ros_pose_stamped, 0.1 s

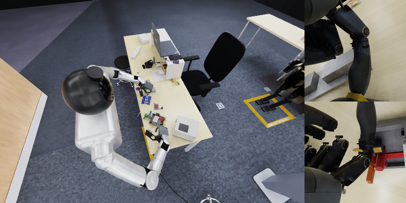R 322 -159 71, -31 13 -94, 39 92 0, 37, tips 22 90 50, 6 151 132, -22 87 78, -43 102 82, -63 120 75. L 411 330 26, -1 1 -100, -86 51 1, 3, tips 20 -61 65, 13 -120 128, -18 -101 59, -38 -117 63, -56 -130 67. Camera 177 -462 1081, 19 52 -83, 94 -34 0
right_pose: {position: {x: 0.3223, y: -0.1592, z: 0.0706}, orientation: {x: -0.199, y: -0.965, z: -0.033, w: 0.169}}
right_gripper: {position: 0.0367}
right_thumb: {thumb_x: 0.0218, thumb_y: 0.0897, thumb_z: 0.0505}
right_index: {index_x: 0.0065, index_y: 0.1510, index_z: 0.1323}
right_middle: {middle_x: -0.0224, middle_y: 0.0865, middle_z: 0.0782}
right_ring: {ring_x: -0.0432, ring_y: 0.1022, ring_z: 0.0815}
right_little: {little_x: -0.0628, little_y: 0.1195, little_z: 0.0754}
left_pose: {position: {x: 0.4108, y: 0.3296, z: 0.0256}, orientation: {x: 0.494, y: -0.869, z: -0.006, w: 0.001}}
left_gripper: {position: 0.0035}
left_thumb: {thumb_x: 0.0205, thumb_y: -0.0609, thumb_z: 0.0650}
left_index: {index_x: 0.0127, index_y: -0.1202, index_z: 0.1276}
left_middle: {middle_x: -0.0181, middle_y: -0.1015, middle_z: 0.0588}
left_ring: {ring_x: -0.0375, ring_y: -0.1173, ring_z: 0.0635}
left_little: {little_x: -0.0556, little_y: -0.1296, little_z: 0.0672}

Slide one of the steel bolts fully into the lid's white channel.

right_pose: {position: {x: 0.3223, y: -0.1590, z: 0.0706}, orientation: {x: -0.198, y: -0.965, z: -0.032, w: 0.170}}
right_gripper: {position: 0.0396}
right_thumb: {thumb_x: 0.0218, thumb_y: 0.0900, thumb_z: 0.0503}
right_index: {index_x: 0.0065, index_y: 0.1507, index_z: 0.1323}
left_pose: {position: {x: 0.4112, y: 0.3283, z: 0.0226}, orientation: {x: 0.493, y: -0.870, z: -0.005, w: 0.001}}
left_gripper: {position: 0.0000}
left_thumb: {thumb_x: 0.0205, thumb_y: -0.0609, thumb_z: 0.0649}
left_index: {index_x: 0.0127, index_y: -0.1203, index_z: 0.1277}
